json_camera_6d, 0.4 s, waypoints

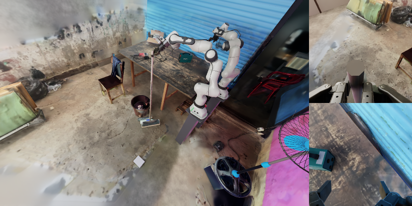R 952 -1026 1897, -16 21 97, 98 -11 19, 88. L -27 -561 1326, -77 56 31, -23 -70 68, 23. Camera 1109, 8 -65 -75
{"right": {"position": [0.952, -1.026, 1.897], "rotation": [-0.145, -0.972, 0.185, 0.976, -0.110, 0.186], "gripper": 0.088}, "left": {"position": [-0.027, -0.561, 1.326], "rotation": [-0.598, -0.448, -0.664, -0.231, -0.697, 0.679], "gripper": 0.023}}

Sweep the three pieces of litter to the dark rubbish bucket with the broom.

{"right": {"position": [0.952, -1.027, 1.897], "rotation": [-0.153, -0.970, 0.188, 0.974, -0.117, 0.192], "gripper": 0.088}, "left": {"position": [-0.026, -0.563, 1.327], "rotation": [-0.593, -0.450, -0.667, -0.228, -0.701, 0.676], "gripper": 0.000}}
